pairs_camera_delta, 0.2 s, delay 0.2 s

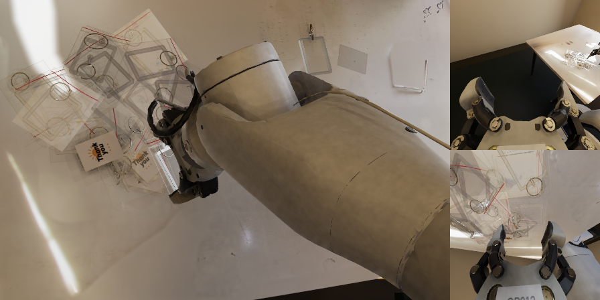R -66 15 695, -36 20 91, 43 90 -2, 78. L -547 16 227, 23 -81 54, 88 41 24, 126. Camera 708, 35 -19 -92

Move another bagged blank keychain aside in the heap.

R: position x=-6 y=+5 z=+6 rotation rx=+1.0 ry=-0.2 rz=+0.5 grip=-1
